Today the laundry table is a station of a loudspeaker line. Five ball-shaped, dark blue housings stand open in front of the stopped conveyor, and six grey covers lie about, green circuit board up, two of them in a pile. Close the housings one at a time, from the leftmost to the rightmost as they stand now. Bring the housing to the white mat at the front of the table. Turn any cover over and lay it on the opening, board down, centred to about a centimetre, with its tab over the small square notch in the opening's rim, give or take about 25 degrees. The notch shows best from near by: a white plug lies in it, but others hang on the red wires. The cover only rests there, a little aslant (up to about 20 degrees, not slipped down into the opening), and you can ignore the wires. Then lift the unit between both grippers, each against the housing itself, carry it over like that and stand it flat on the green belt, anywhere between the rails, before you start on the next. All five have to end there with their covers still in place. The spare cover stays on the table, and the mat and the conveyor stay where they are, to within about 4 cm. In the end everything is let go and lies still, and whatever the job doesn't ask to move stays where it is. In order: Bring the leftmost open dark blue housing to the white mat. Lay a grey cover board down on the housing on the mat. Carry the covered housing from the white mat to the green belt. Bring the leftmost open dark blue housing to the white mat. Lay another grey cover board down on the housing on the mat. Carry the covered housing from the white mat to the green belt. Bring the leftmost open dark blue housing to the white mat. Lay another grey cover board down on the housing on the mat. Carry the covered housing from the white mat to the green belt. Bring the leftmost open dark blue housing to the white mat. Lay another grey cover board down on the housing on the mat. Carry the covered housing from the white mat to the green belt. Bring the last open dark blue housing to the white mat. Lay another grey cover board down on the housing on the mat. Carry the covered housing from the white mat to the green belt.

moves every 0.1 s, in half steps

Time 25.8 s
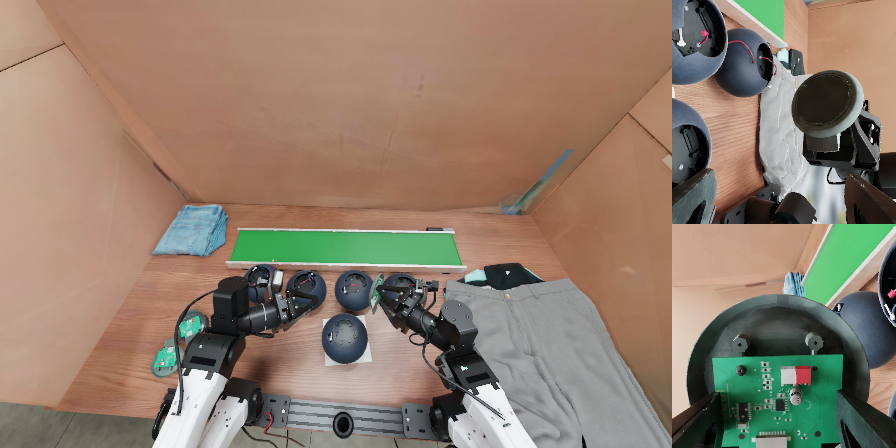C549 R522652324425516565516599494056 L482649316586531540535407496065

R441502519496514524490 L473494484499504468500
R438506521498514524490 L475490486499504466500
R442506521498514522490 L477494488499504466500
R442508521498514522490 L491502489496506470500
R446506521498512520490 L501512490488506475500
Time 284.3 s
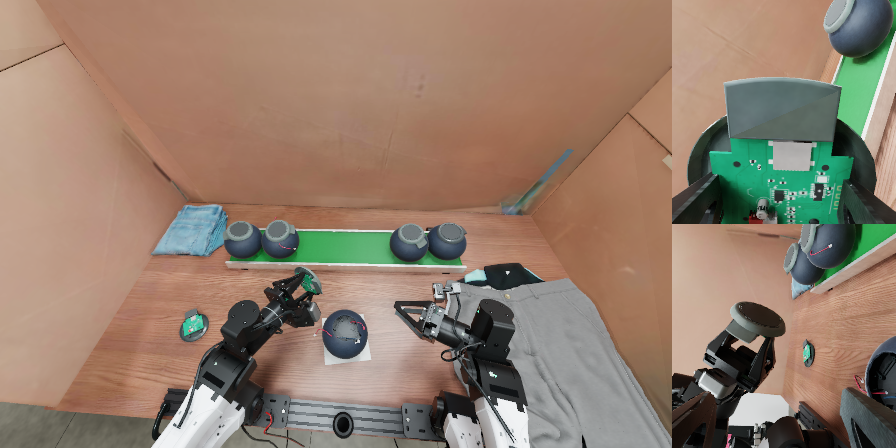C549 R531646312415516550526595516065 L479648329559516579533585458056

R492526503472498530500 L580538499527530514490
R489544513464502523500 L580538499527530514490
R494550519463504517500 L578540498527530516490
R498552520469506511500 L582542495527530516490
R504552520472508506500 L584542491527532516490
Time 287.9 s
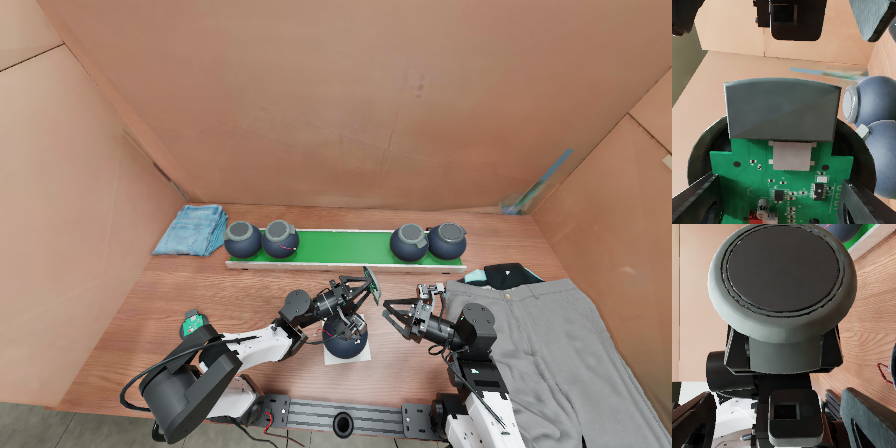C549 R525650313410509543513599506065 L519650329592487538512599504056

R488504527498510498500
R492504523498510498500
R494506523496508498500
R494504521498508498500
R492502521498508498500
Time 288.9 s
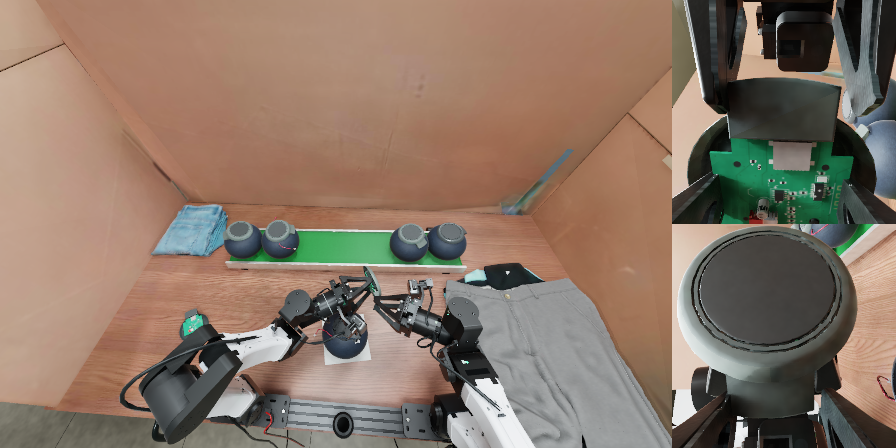C549 R520652317411512544515599504041 L519651329592488538512599504056

R503490508502506500479
R503494508500506500487
R503494508500506500487
R504494506500506500487
R504494506
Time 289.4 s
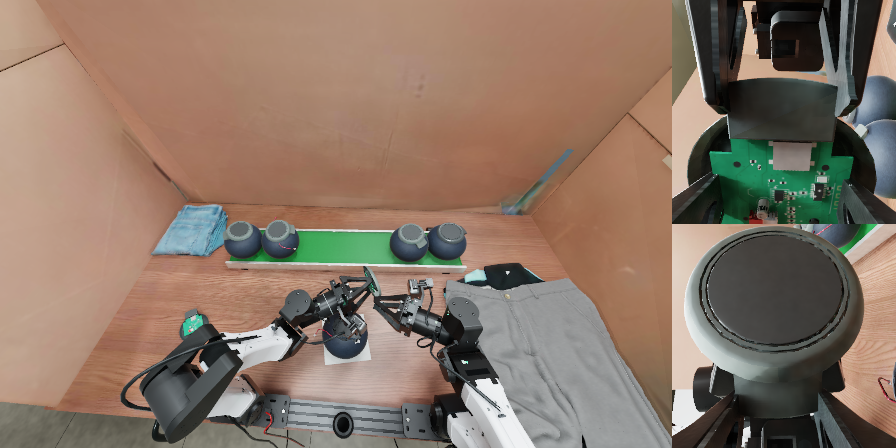C549 R520651317411512545515599505038 L519651329592488538511599504056

R504494506
R503494508
R505494508
R504494506
R502494506
R502494506
R502494506
R502494506
R502494506
R502494506
R502496506
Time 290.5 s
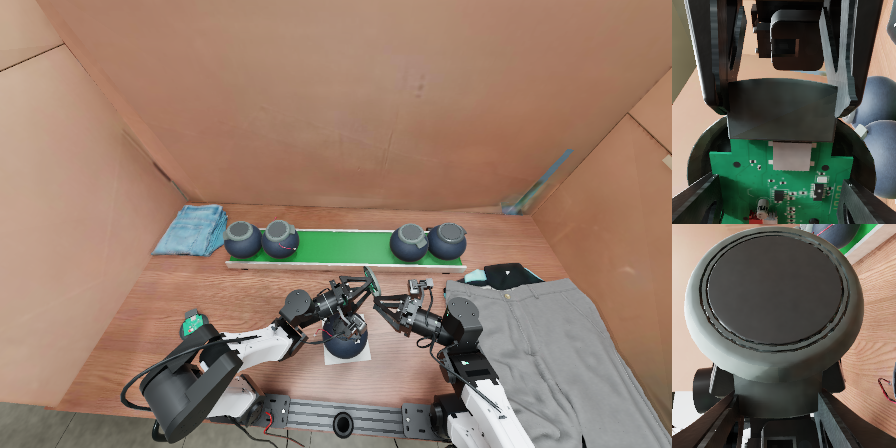C549 R520651317412512545515599504038 L519651329592488538512599504056

R502496504 L500498500500500500517
R502496504 L500498500500500500517
L500498498500500500512
R493504487504490500490
R491504485504488498490
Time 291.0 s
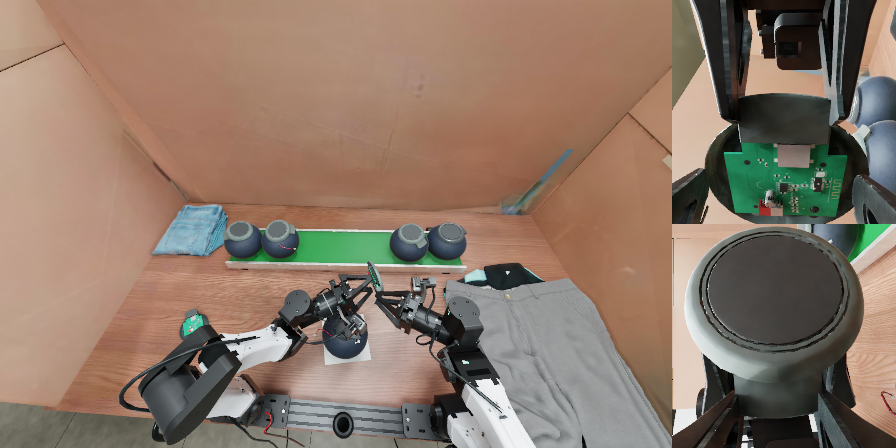C549 R521650320415512551515599502038 L519650329592487538512599504072

R493504485504488498490
R493504485504488498490 L498504500
R495504486504490500490 L494504499
R497506492504494498490 L477508492
R498508494 L461512485
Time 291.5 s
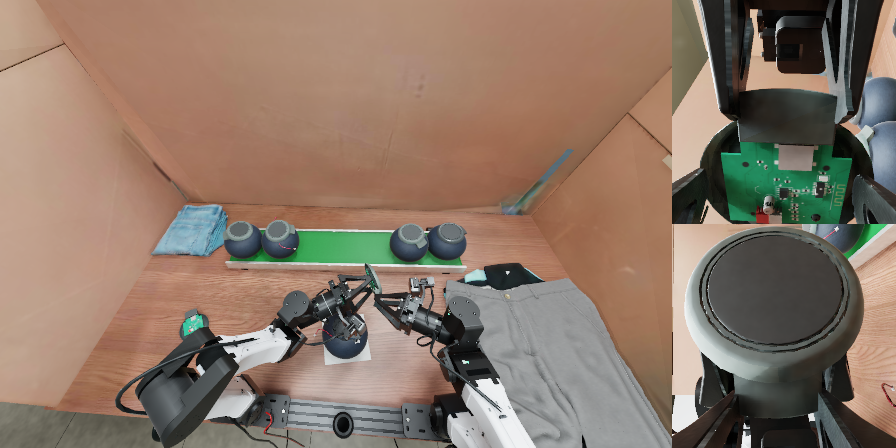C549 R520650318412511546515599505038 L518649328592486538513599505072

R498514494507494489490 L440526479492500505522
R496522494513492483490 L424534480484500505522
R496514496513494485490 L445530487484500503510
R496510494522492480490 L447538486474502504500
R491512493528488474490 L439552491462500507500
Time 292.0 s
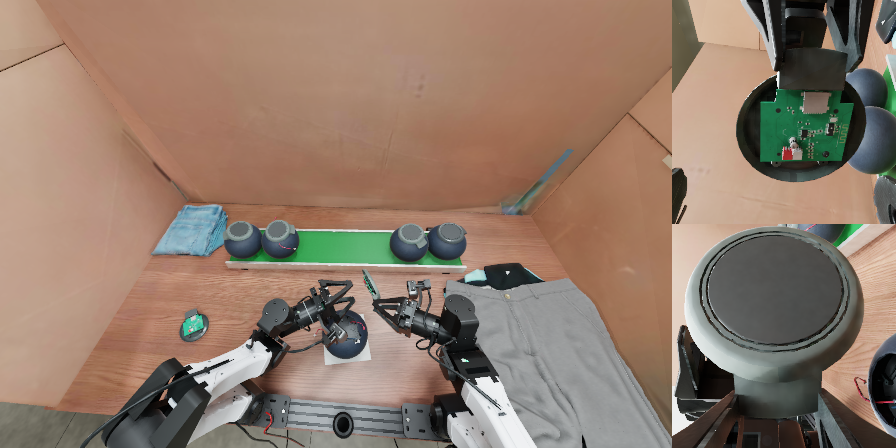C549 R520656317412519543525597509038 L506654325591492541510599498093

R492504495528488478490 L447544492468500505500
R492504495534486475490 L449540488466502505500
R489510491536484469490 L443558489454500508500
R489506493530486475490 L455544490466500505500
R490506497536486473490 L459538487466502503500
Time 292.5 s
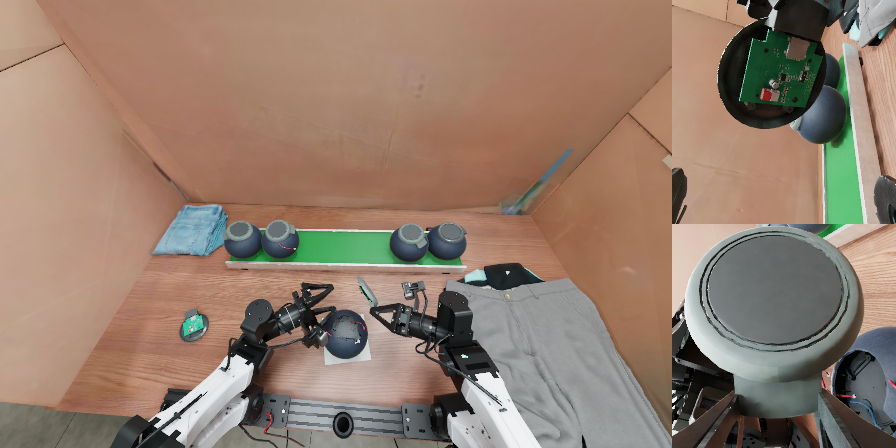C549 R519660315412527538538589525038 L495661324590506544506597476093

R490512497538486469490 L453556488456500506500
R488520495539484463490 L447558486452498506500
R490522497543484460490 L451552484454500506500
R492522499545484458490 L456550484454500506500
R492522501547484458490 L461536487460502505500
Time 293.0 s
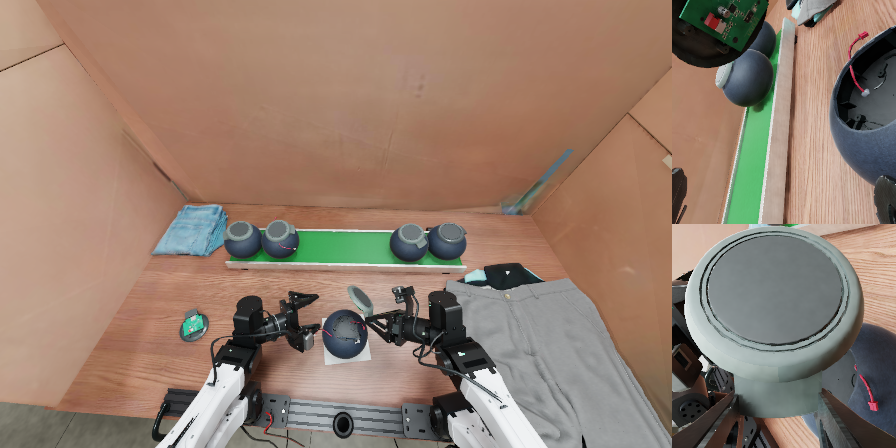C549 R517665312414538534550575543038 L484674321586527543502583444093

R492524501547484458490 L467526491466502505500
R494526500545484458490 L473526494466502505500
R496526500543484458490 L477532494464502507500
R496526502543484458490 L480536496464500507500
R494526502543486456490 L484536499464498507500
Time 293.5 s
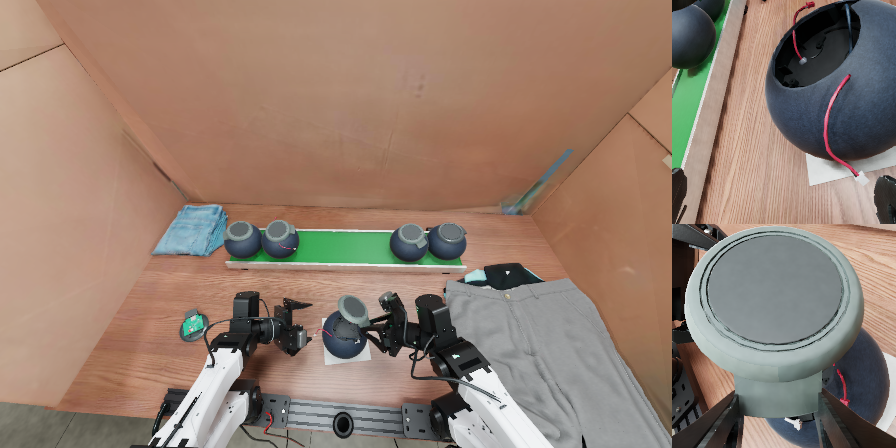C549 R515672309421551533557545568038 L478685317583546531499558418093

R496526502541486457490 L488540499464496507500
R498528502541488457490 L492542501461494509500
R500526504539490461490 L494542499461494509500
R502520506530494469490 L496530502471494508500
R507524507522498474490 L500526500472494506500
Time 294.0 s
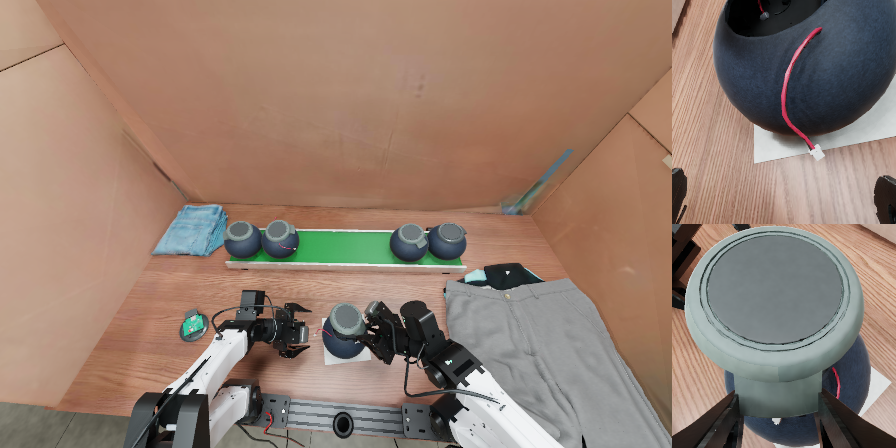C549 R513677307429561536556516582038 L477695315579558520498535406093

R506528505516500479490 L504520500474496504500
R504528502514498481490 L506520500474494504500
R504530502511500483490 L506518500476496502500
R506534500509500485490 L504514500480494502500
R506536500505502488490 L504512502482496501500
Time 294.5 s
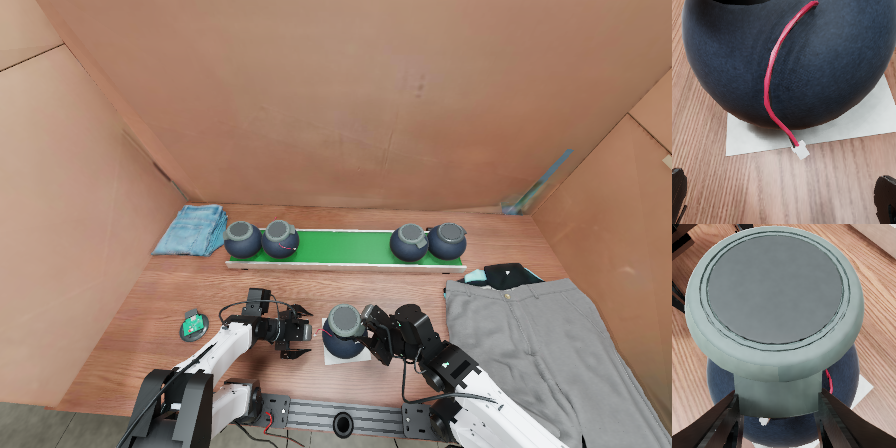C549 R512679308433563540554504584038 L477699314577563514499523403093

R506536498503502490490 L504510502484496501500
R506530498501502492490 L504506504488496501500
R506526498501504494490 L504502506492498499500
R506522498500504496490 L502498506494498499500
R506522498498504496490 L503496508
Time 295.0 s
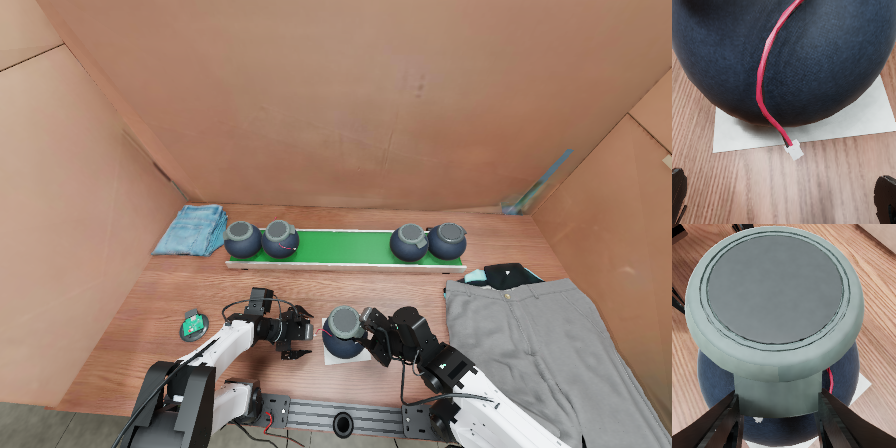C549 R513682308435564541553501585038 L478700313576565511499517402093

R506520498 L503496508
R504518498 L502496506
R506516498 L502498504
R506516498
R504514498
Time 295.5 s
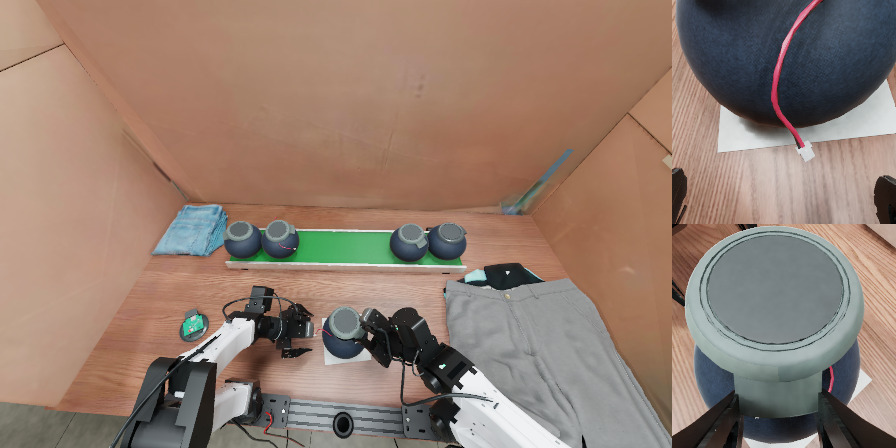C549 R513684308435565541554501584038 L478700314576565511500516401093

R502508498
hold
hold
hold
hold
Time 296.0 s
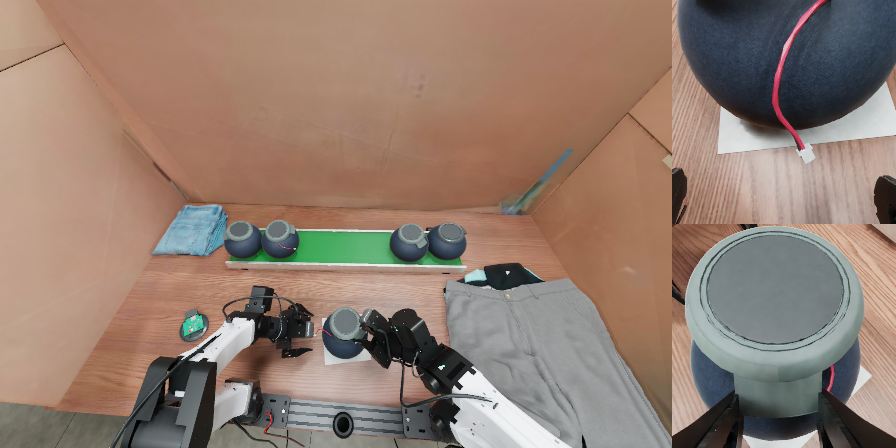C549 R513684307436565541555500584038 L478700314576564510500516401093

hold
R500500498498500494490
R502502498495500490490
R502504498495500484490
R500496504497500482490
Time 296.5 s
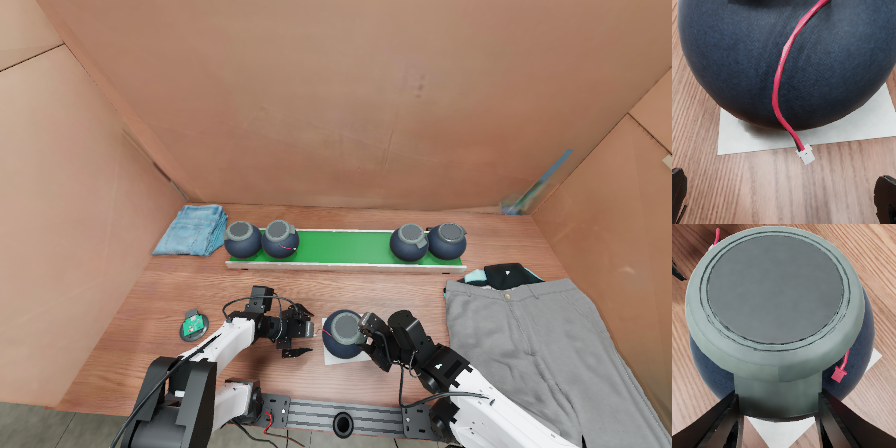C549 R514688305440571538554502584038 L478700314576564510500516401093

R495486510501500490490
R497492512503502494490
R497492510
R497492508
R497492508
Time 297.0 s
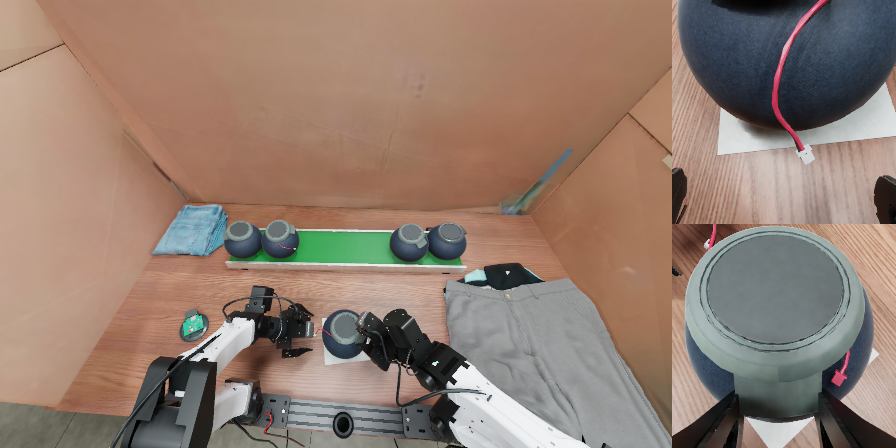C549 R514688306444574537554499584038 L478700314576564510500516401093

R499492506
R499492506
R497492506
R497492506
R498492504
R498492504
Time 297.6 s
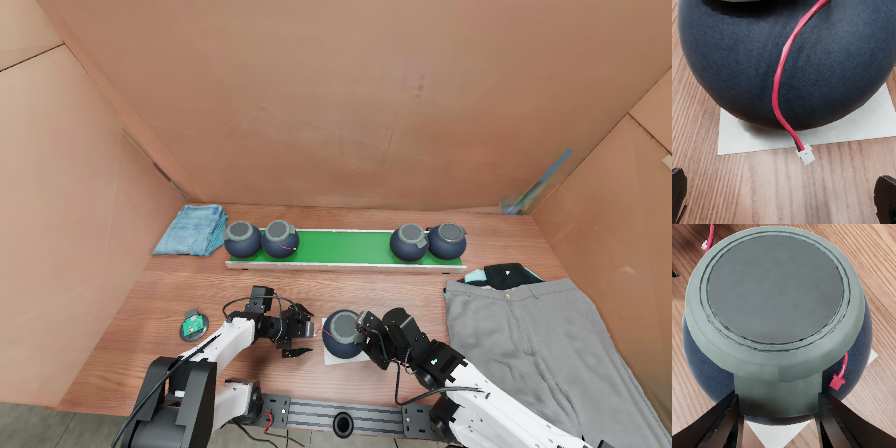C549 R514688306444574537555499584038 L478700314576564510500516401093

R498492502
R500496502
R500502500
R500506500500498502529
R500508500500498500529
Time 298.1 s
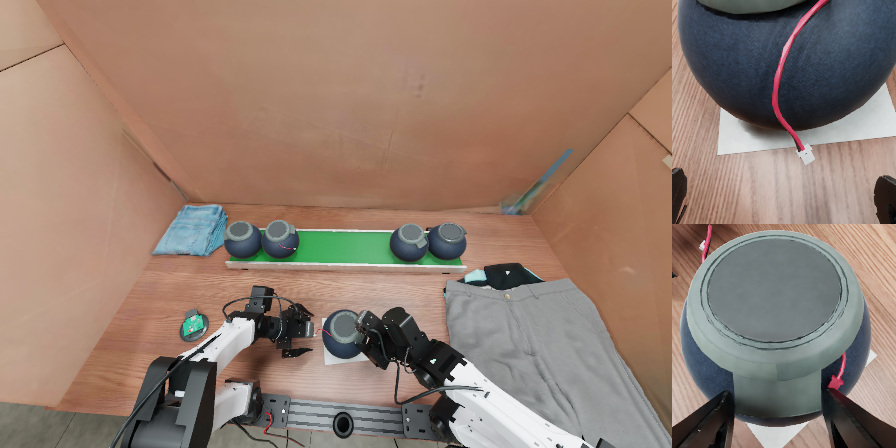C549 R514688307445574537555499584056 L478700314576564510500516401093

R504506498500500500518
R506502496
R519486490
R531474483502498502500
R537476489508486505529
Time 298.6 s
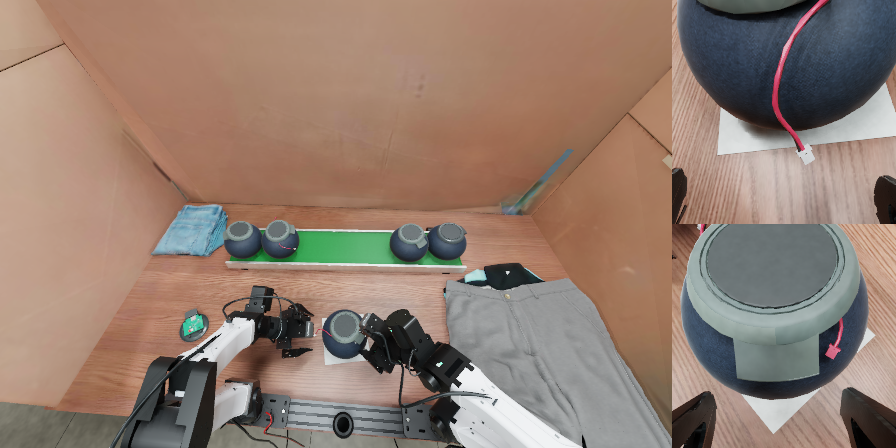C549 R518688305447576537556499583073 L478700314576564510500516401093

R536482497515474509529
R532514501517458509514
R528540498519444508500
R520562496521434508500
R511570493521430508500
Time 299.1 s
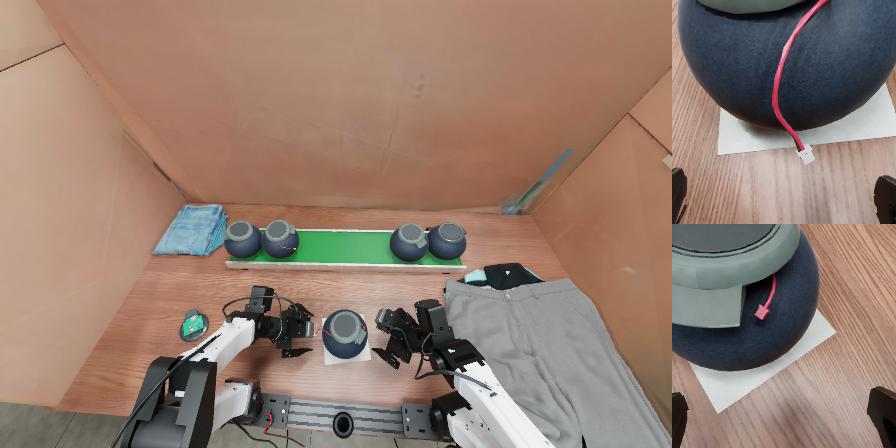C549 R527690310440571537546493589093 L478700314576564510500516401093

R499546486517442511500
R491538485517448513500 L504502500
R485530493519454512500 L506502500
R490532495515462511500 L506504500
R483524493513472511500 L512510497
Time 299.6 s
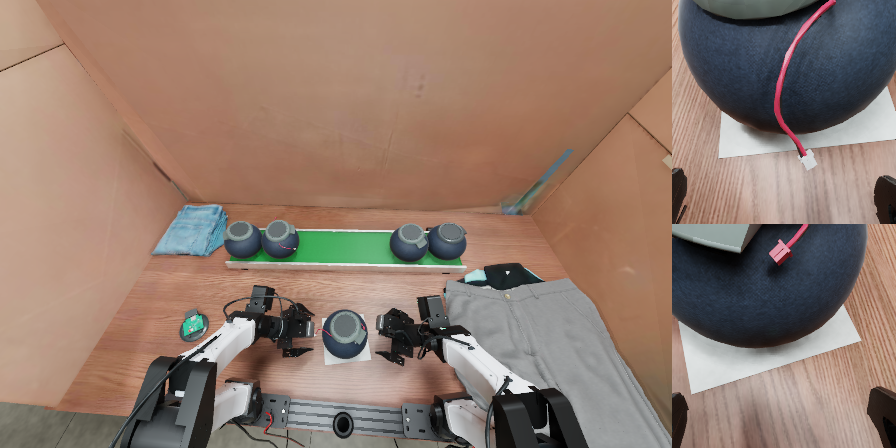C549 R527701312430568522518487597093 L479700315576564511500517401093

R480514496511480511500 L514514497
R479512490505486510500 L513518491
R481514484501490508500 L509524485492498503500
R480514480499492508500 L506526481492498503500
R482518475495494506500 L506528481490498503500
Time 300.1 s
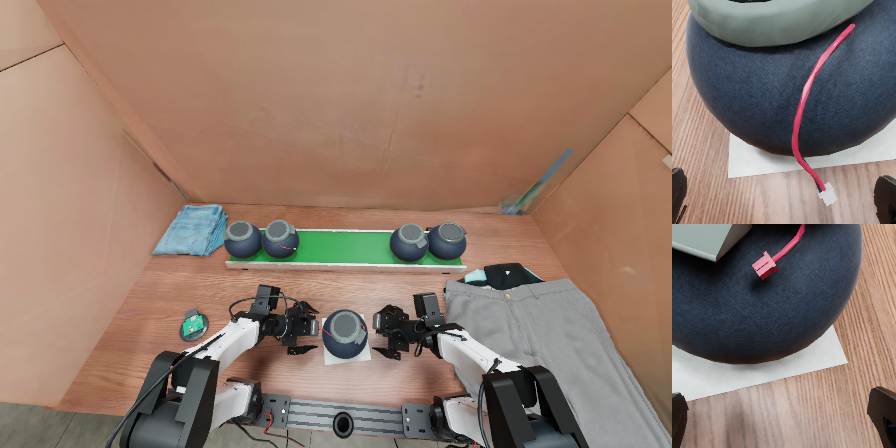C549 R525702315428565523513480597093 L482700316577562511499519402093

R484522471491496507500 L508528481492498503500
R484522473490496505500 L506528481492496505500
R490518473490498505500 L500526480492496505500
R496516474490498505500 L497522482490496505500
R500514476492500505500 L495518484492498505500
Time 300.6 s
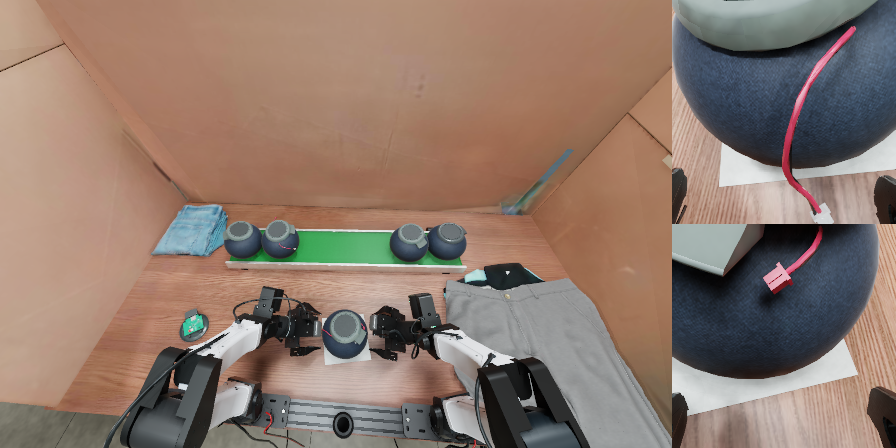C549 R523703315427565522512481597093 L484701316577562511500518402093

R498514476492498503500 L495518486494498504500
R498512476492498503500 L497518486
R500512476494498502500 L497516486
R498510480494498504500 L497510492
R497504486 L498504498
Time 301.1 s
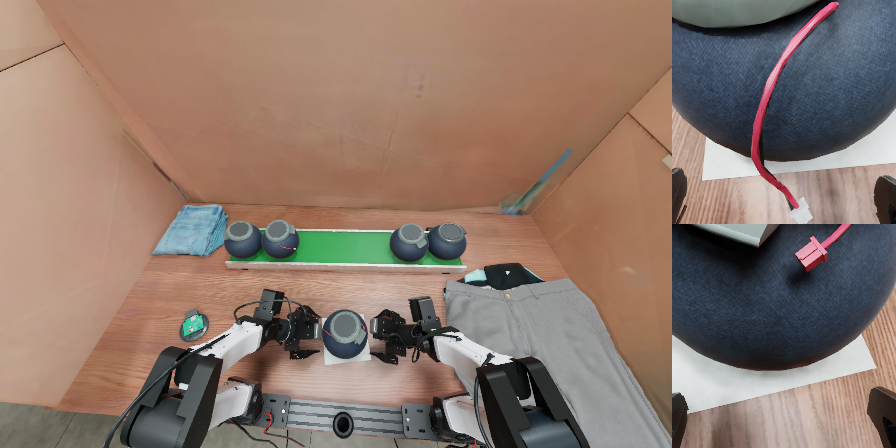C549 R523705312427565520512483598093 L483703314576564510500515401093

R496498494
R498498496
hold
hold
hold
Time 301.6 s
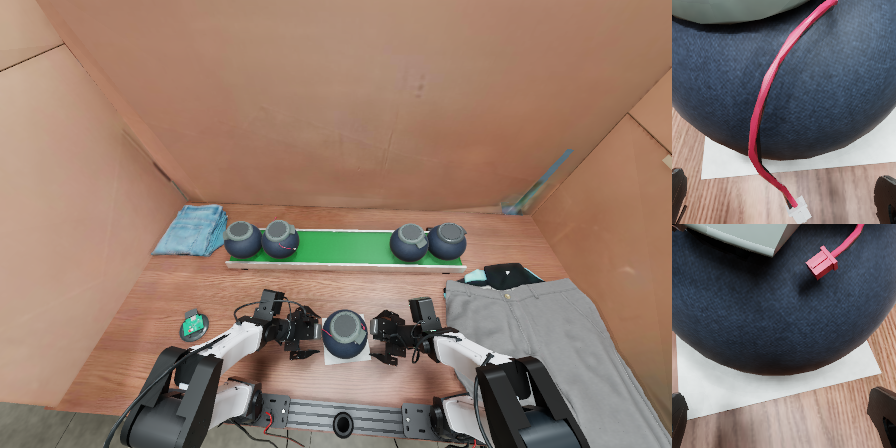C549 R522704312425564519511484598093 L483704314576564510500516401093

hold
R498500502 L504500500
R494500502 L508500499
R484500501 L516500501
R474502500 L524502500
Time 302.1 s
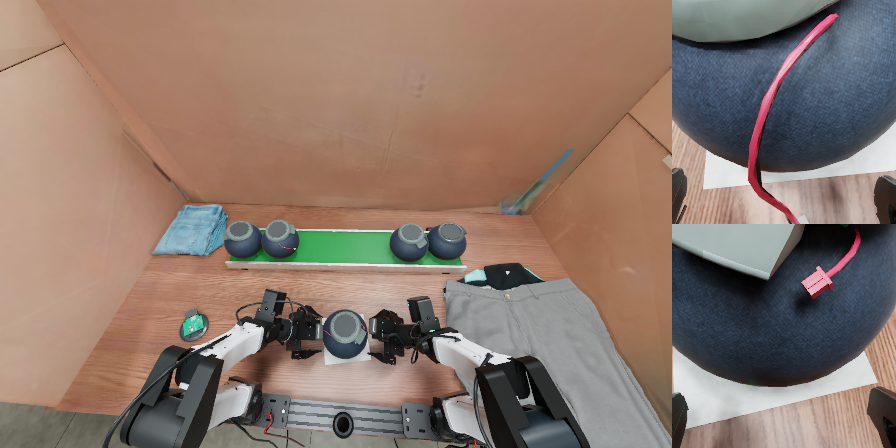C549 R521704312425563519511483598093 L485703314576564511499517402093

R468502499 L530500498496500498500
R468502499496502498500 L532500493494500497500
R472496496494500502500 L529492490493502493500
R473490492495496506500 L527486486491506489500
R469476493499490512500 L529472488495510484500
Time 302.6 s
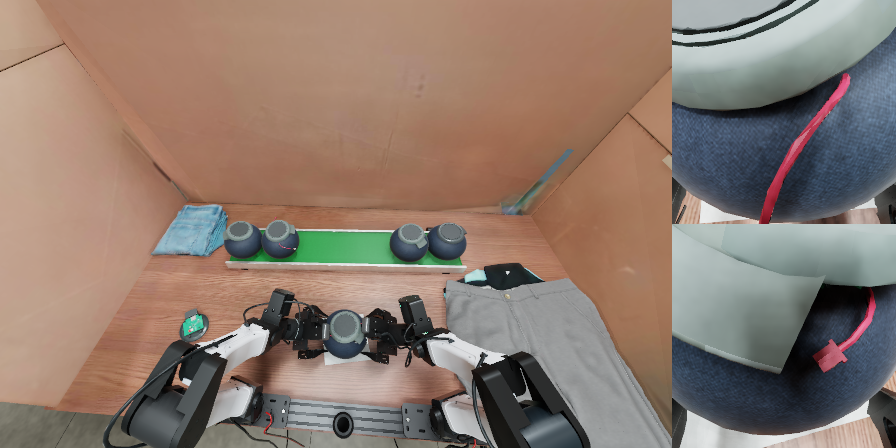C549 R516703313424562519511483598094 L489703314577563510499518402094

R461462495503486518500 L537456489500514478500
R456438502508484519500 L542432497504516476500
R453414510512484523500 L546410502510516471500
R451382510516484525500 L548378504511516469500
R451354514518484527500 L549350508513518467500
R451364516518484527500 L549362510515518467500
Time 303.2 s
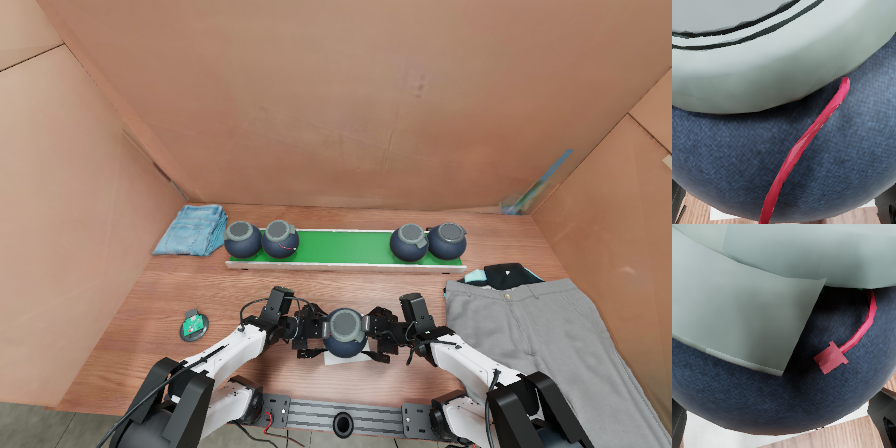C549 R516697313425562520511482598094 L489697314576564511500518402094

R453364512518482527500 L549360506515518467500
R452360500512480527500 L546354494509520467500
R452362498512480529500 L546356492509520467500
R454374498514480529500 L546370492511520467500
R453396496512480529500 L545392490509520465500
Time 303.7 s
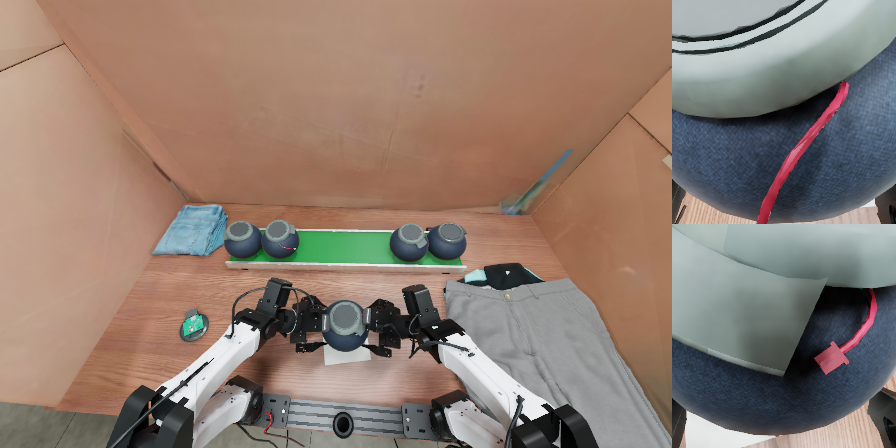C549 R516687314425563522512480597094 L489688315576564513500520402094

R453406496512480529500 L547402490507520465500
R453412494510480529500 L547408488507520465500
R453412494510480529500 L547408488507520465500
R453412494510480529500 L545408488507520467500
R453414494510480529500 L545408488505520467500
R453414494510480529500 L547408488505520465500
R453414494510480527500 L547410488507520465500
R454416500508480527500 L546412496505520467500
R454420508508480527500 L546414502503520468500
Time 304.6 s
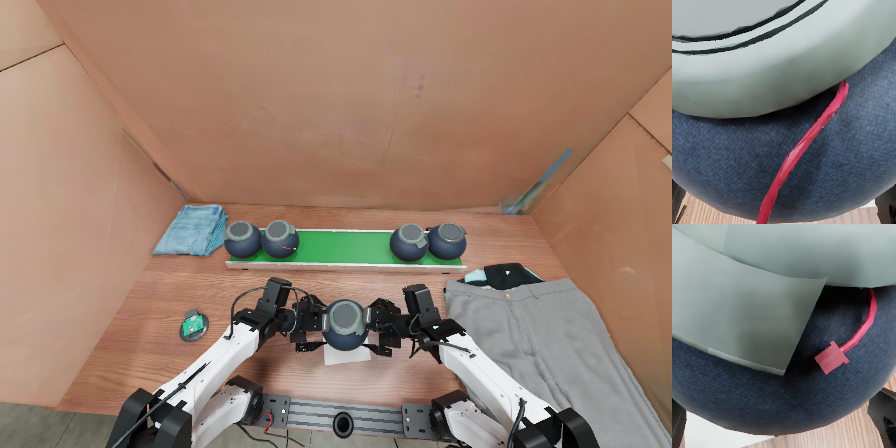C549 R516687314425562522512480597094 L489687315576564514500521402094

R452426528506480526500 L548418524502520470500
R452432546502480524500 L548424542498520472500
R451430566504482524500 L549422562500520472500
R450426576506482524500 L550418572502520470500
R449424564508480523500 L551418560504520470500
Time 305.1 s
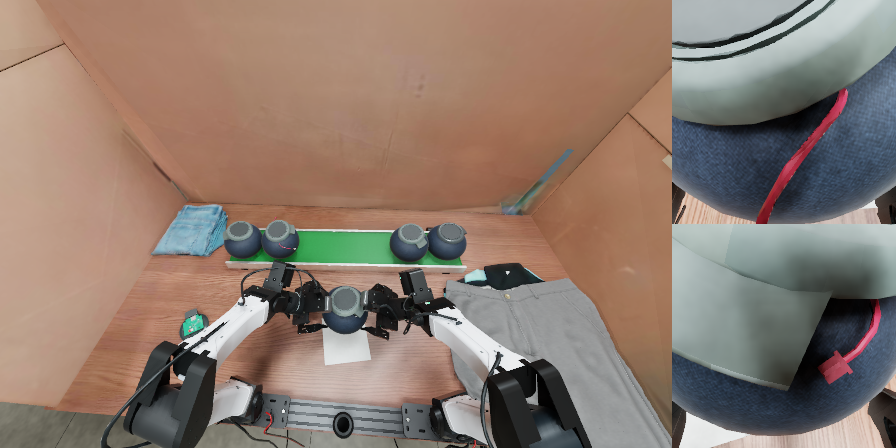C549 R516688325427565521513483598094 L489688327573567512500517401094

R449424564510480523500 L551418560505520469500
R449424568510480523500 L553418564505520469500
R448424571510480523500 L554418566507520469500
R448426573510480523500 L554420570507520469500
R446426573510482523500 L554420572506520471500
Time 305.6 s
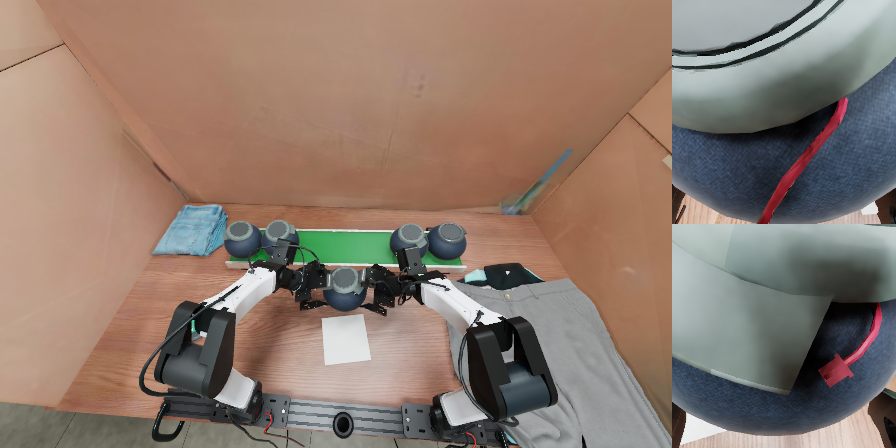C549 R516686342429567522514484598094 L489687344571569511500517401094

R445428569510482521500 L556422566506520471500
R444428571510482521500 L556422568508520471500
R444430573510482519500 L558424569506520473500
R444432569510482519500 L558426565508520473500
R444434569512482519500 L560428565508518473500
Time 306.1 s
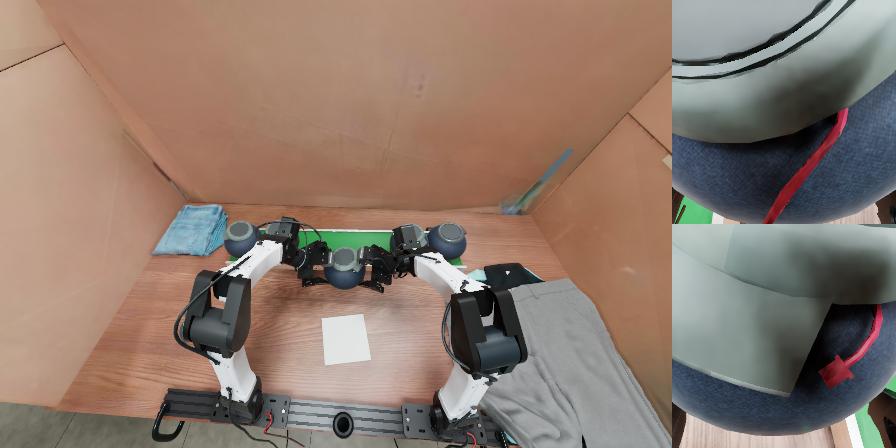C549 R516685359430568523516484597094 L490685361570571511498516401094

R442434573511482517500 L560428567508518473500
R441436567509482517500 L559430563508518473500
R442438569509482517500 L562430565506518473500
R440438571509482517500 L562432567506518473500
R439440565512482519500 L563432561508518473500
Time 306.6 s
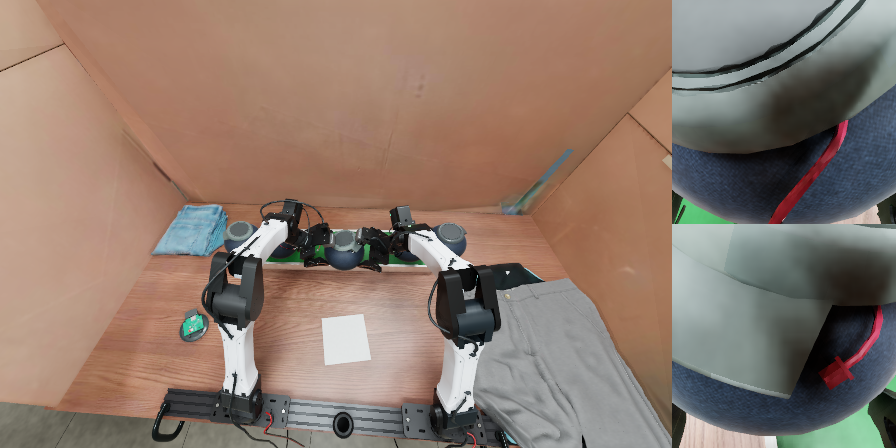C549 R517684374432570523516484597094 L490684377568572510498516401094

R437446563510480519500 L563438559506518473500
R437448565505480518500 L565440561504518474500
R436448547510480519500 L566440545506518471500
R435456536510480519500 L565448533506518471500
R434460528508480519500 L566452525504518472500
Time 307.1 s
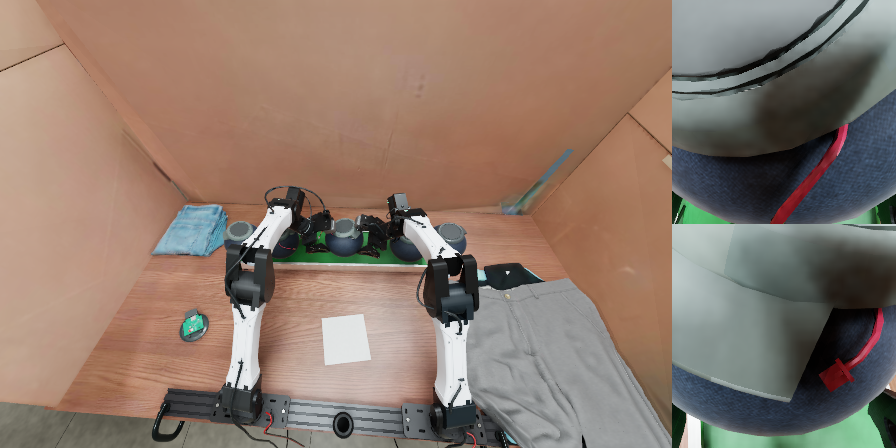C549 R517685388433571522517486598094 L490686391567573509498514401094

R432470524508480519500 L566462521504518472500
R433482512508480519500 L565474507504518472500
R433490495506480520500 L565482491502518472500
R435490489508480519500 L563482487504518472500
R439490489507482517500 L559482485504516476500
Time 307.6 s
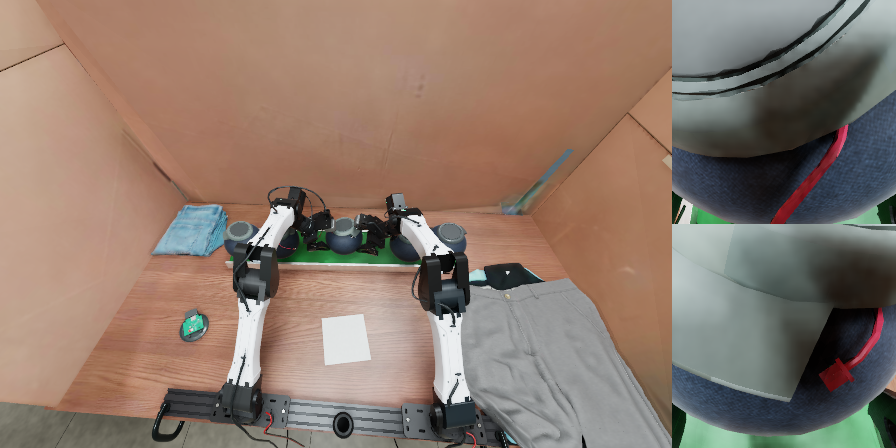C549 R517690394433571522517485598094 L490691396567574509498515401094

R444500481501482514500 L554492477498516478500
R456504480501486510500 L542494478497514482500
R467504485500488506500 L531494483499510486500
R481500490502492502500 L515492489499508492500
R496500494502496496500 L500494494500504496500
